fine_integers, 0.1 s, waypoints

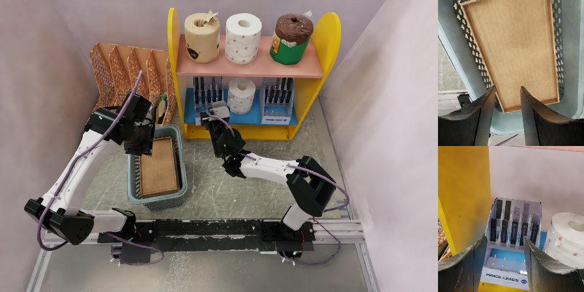R 373 -6 303, 94 23 25, 22 -97 6, 45. L 214 213 247, 38 -5 -92, -8 -100 2, 30. Camera -178 -8 951, 51 -3 -86, -1 -100 3
37278,-567,30320,-18195,-2737,-23747,4511,21433,21272,24653,30448,-1229,6094,3036

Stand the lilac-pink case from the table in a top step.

37321,-526,30090,-18319,-2770,-23801,4510,21402,21289,24621,30520,-1164,6029,3040
